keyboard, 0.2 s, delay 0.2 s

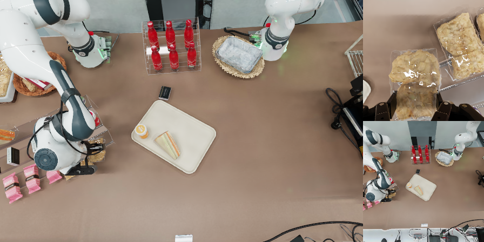R -433 942 269, -2 93 38, -100 1 -7, 60. Camera 1051, -4 92 38, 100 4 0

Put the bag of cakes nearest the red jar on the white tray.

> d50 r18 w12 k3 e2 x40
